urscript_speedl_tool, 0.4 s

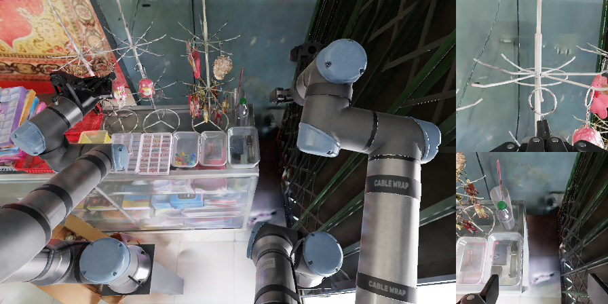R 188 556 502, -1 87 50, 100 0 3, 88. L -365 576 622, 39 16 90, 92 0 -40, 1. Camera 985, 0 86 51, 100 0 0

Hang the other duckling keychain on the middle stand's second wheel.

speedl(in_tool([0.000, 0.000, 0.000, 0.00, 0.00, 0.00]), a=5) # right
rq_move(0) # right
speedl(in_tool([-0.004, 0.000, 0.013, 0.00, 0.00, 0.00]), a=5) # left
rq_move(255) # left
